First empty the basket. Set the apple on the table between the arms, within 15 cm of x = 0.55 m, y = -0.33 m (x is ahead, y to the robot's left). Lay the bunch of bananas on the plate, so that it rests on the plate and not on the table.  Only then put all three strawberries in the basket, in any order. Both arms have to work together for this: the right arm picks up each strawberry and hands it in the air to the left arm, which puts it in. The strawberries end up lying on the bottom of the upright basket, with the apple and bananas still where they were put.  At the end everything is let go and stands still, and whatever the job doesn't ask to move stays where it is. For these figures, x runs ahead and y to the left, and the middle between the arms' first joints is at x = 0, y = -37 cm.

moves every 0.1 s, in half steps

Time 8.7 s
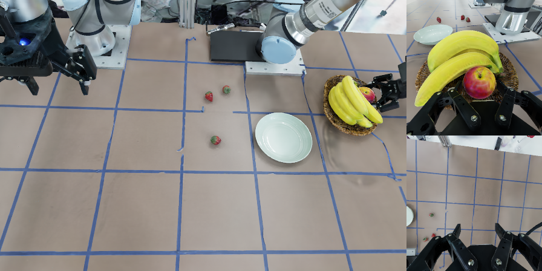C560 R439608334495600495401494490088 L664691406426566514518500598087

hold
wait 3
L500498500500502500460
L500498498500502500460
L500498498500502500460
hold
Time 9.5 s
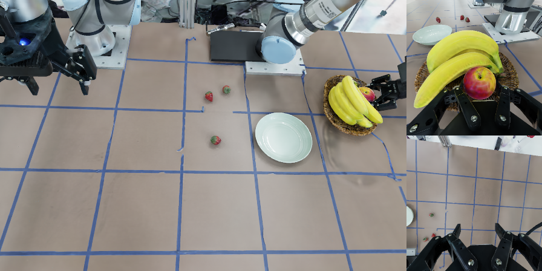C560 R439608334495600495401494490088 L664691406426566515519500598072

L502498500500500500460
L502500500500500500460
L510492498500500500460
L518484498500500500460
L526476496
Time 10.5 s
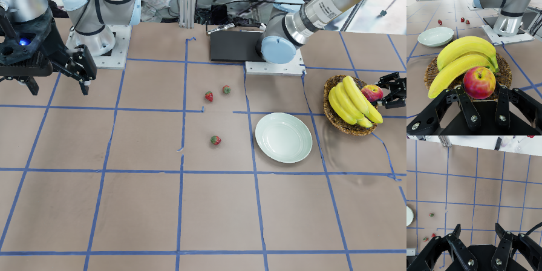C560 R439608334495600495401494490088 L668686405426565515520500598067

L516458498
L510454500
L506452501
L504452501
L502452502
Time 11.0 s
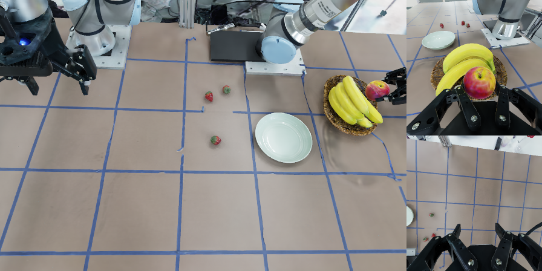C560 R439608334495600495401494490088 L670679404426565515520500598067

L502452502
L502450502
L502452502
L502452502
L502450502
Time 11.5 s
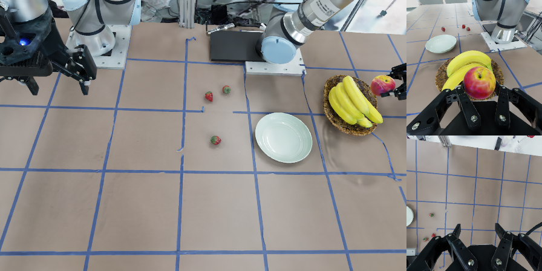C560 R439608334495600495401494490088 L670672404426565515520500598067

L500450502
L500452502
L500452502
L500452502
L500450502
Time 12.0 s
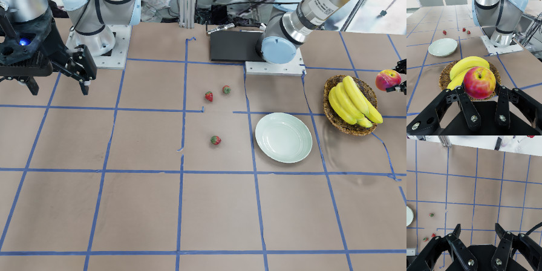C560 R439608334495600495401494490088 L670665404426565515520500598067

L502452502
L502452502
L502452502
L500450502
L500452502
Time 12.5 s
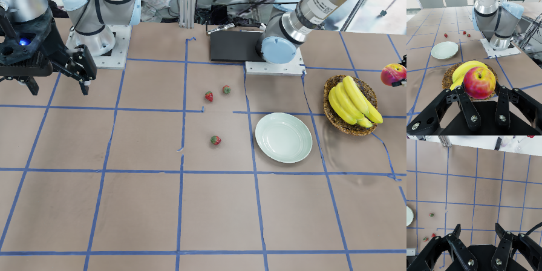C560 R439608334495600495401494490088 L670658404426565515520500598067

L500464502
L500476500
L500486500
L500492500
L500494502
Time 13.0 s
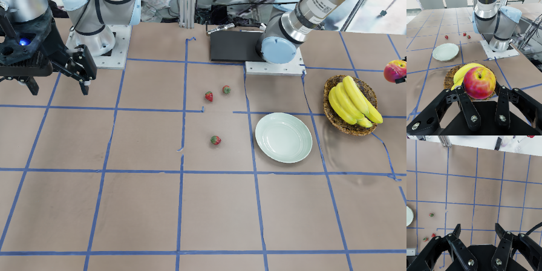C560 R439608334495600495401494490088 L670655404426565515520500598067

L500496502
hold
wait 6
L495506489
L484518458502498498490
L466536411502498491490
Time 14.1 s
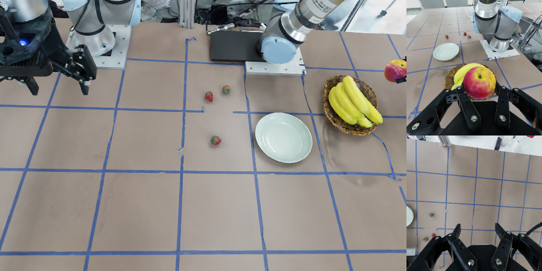C560 R439608334495600495401494490088 L670655403426566515519500598067

L436560354503498487490
L398580302504496481490
L409568332503498485490
L370578298502496483490
L323586271500496484490
